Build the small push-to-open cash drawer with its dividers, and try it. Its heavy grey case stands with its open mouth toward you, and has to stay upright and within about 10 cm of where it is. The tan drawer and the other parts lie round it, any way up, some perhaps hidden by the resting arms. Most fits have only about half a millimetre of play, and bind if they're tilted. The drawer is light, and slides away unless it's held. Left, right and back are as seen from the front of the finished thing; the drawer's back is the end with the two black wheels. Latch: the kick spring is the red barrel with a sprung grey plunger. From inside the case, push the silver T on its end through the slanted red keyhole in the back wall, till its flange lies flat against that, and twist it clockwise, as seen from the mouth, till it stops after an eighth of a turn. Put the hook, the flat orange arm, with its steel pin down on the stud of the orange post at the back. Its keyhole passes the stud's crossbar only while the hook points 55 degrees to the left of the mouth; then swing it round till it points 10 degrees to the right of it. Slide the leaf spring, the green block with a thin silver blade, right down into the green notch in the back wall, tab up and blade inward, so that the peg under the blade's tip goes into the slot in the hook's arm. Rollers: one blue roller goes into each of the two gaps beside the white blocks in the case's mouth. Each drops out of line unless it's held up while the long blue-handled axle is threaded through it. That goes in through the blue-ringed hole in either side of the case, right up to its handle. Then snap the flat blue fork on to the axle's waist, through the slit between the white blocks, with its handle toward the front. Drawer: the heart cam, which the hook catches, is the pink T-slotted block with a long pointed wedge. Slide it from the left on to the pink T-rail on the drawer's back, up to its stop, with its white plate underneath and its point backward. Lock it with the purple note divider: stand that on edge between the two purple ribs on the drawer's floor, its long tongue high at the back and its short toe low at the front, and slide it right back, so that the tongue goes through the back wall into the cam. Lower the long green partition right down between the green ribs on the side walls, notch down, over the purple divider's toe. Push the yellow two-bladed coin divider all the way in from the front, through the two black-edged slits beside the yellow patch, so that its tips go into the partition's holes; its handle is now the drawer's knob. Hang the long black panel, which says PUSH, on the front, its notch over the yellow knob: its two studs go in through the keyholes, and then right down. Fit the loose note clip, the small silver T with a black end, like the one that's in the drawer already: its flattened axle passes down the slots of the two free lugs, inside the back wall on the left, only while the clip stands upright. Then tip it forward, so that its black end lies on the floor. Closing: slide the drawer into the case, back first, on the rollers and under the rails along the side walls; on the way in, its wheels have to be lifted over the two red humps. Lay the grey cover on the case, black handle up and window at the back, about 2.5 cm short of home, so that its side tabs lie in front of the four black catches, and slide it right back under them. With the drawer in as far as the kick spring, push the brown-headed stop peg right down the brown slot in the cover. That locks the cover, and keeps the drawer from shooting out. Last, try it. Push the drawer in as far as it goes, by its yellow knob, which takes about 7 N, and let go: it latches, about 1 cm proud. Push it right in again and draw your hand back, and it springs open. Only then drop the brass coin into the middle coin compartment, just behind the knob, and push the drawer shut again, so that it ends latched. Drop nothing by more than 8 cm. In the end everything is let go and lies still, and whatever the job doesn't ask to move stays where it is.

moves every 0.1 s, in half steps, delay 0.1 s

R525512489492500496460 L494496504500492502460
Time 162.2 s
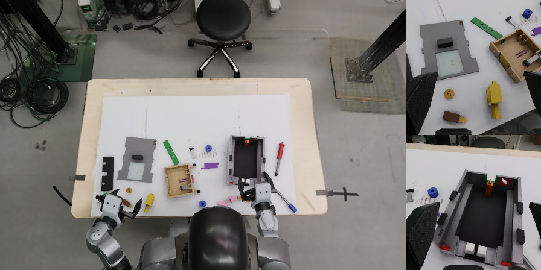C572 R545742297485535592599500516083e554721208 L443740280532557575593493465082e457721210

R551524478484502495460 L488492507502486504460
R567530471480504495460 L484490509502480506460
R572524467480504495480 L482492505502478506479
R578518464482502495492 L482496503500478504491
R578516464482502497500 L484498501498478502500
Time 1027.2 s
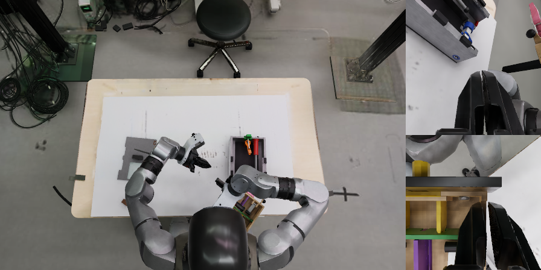C572 R517736268465586464419491558005e577693273 L512746303583550475523429434000e457705277

R543526484504466494495 L506486508
R543536486502464494495e506492496 L506486508
R541540488502464494495e502492500 L506486508
R540556492502464492496 L506486508
R536568492500464492495 L506486508
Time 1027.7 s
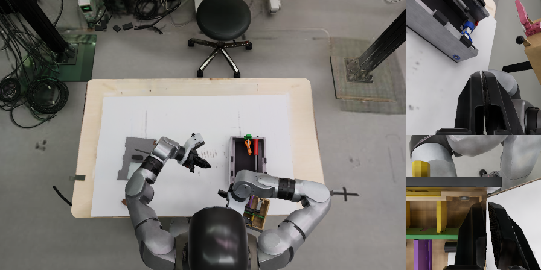C572 R525742261481587454404494528005e578694272 L511746303583550475523429433000e457705277

R528578501500470492495 L506486508
R524574507502476492495 L506486508
R519562511504486492495e479514513 L504490506
R515552511504494494495e482508511 L502494504
R513546511502500494495 L502496502
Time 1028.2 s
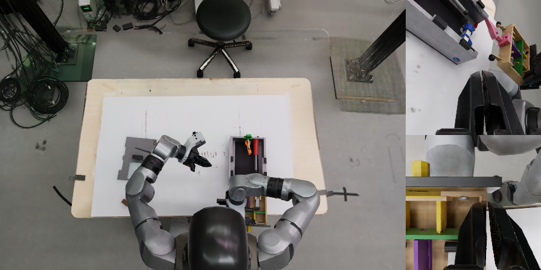C572 R529756259495586450400497504005e573700274 L512745304583550475522430432000e458705278

R509540512 L500496502
R509530512504504496495 L500496502
R507524512504506496495 L502496502
R507520512504506498495 L502496502
R505520512502508498495 L502496502
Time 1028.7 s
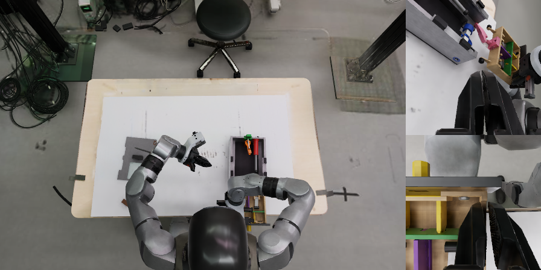C572 R530762259498586450400498501005e570702275 L512745304583550475522430432000e458705278

R505520512502506498495 L502496502
R505520512504506498495 L500496502
R507518512504508496495
R507516512504508496495
R504512510502508498495
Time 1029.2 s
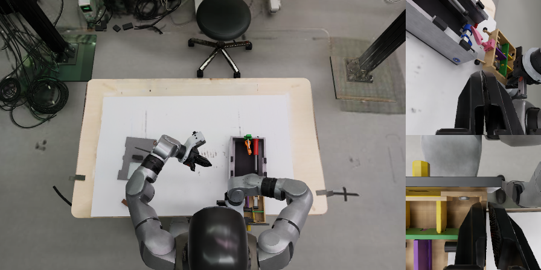C572 R530765259498587450400498501005e570704275 L512744304583550475522430432000e458704278

R504508510502506498495
R504506510502506498495
R504506510504506496495
R507506512504508496495
R507504512504508496495
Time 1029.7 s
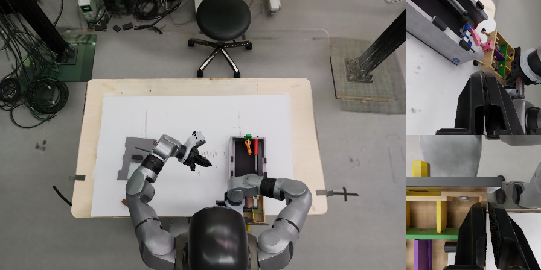C572 R530766259498586450400498501005e569704275 L512744304583550475522431431000e458704278

R504504510502508498495
R504504510502508498495
R504504510502508498495
R507504512502508498496
R507504512504508496495
R504502508502506498496
R502502508502506498495
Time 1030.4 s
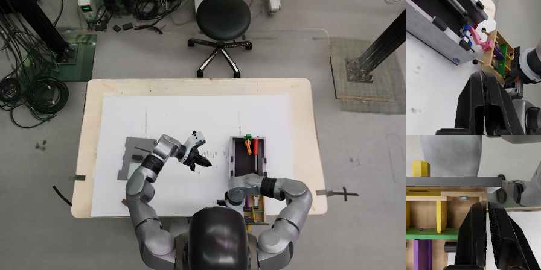C572 R530766259498587450400498502005e569704275 L512744305583550475522431431000e458704278

R502502508
R502502508
R502502508
R502502506
R502502508
R502502508
R502502506
R502502506
R502502506
R500502510
R501502512
R499502514
R497502514502502500495
R497500512
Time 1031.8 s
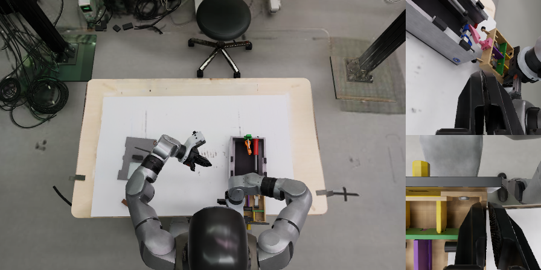C572 R531767260498587450400499503005e569704275 L512744304583550475522431431000e458704278

R498500510
R498498508
R498498508
R498498508
R498498508
R498498508
R498500506
R500500506
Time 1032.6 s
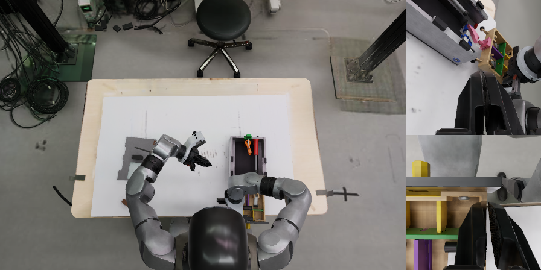C572 R530767261498587451400499503005e569704275 L512744304583550475522431431000e458704278

R500500504
hold
hold
hold
hold
R500500502
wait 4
R502500508
R503500514
R501500516
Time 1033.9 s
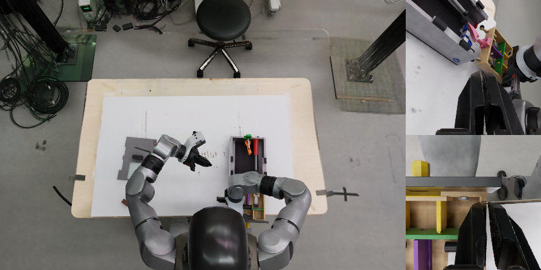C572 R530767262498587451400499504005e569704275 L512744304583550475522431431000e458704278

R499500516
R499500516
R501500516
R500500510
R500500510
